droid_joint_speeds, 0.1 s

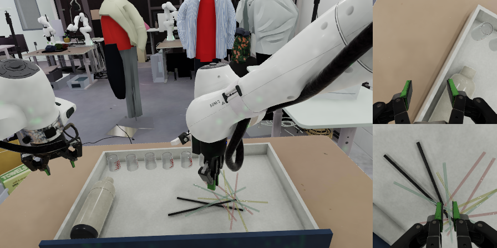R joints 12 9 23 -120 -4 129 -21, 471 -89 76, 0 2 -100, 86 -50 -1, 14. L joints -50 -29 34 -147 47 131 -76, 469 341 158, 37 20 -91, 49 -87 0, 55. Camera -97 -48 556, 89 4 -45, 1 -100 -7

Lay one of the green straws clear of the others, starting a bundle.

[0.02, 0.11, -0.02, -0.04, -0.08, 0.13, 0.07, 0.83, 0.00, 0.00, 0.00, 0.00, 0.00, 0.00, 0.00, 0.33]
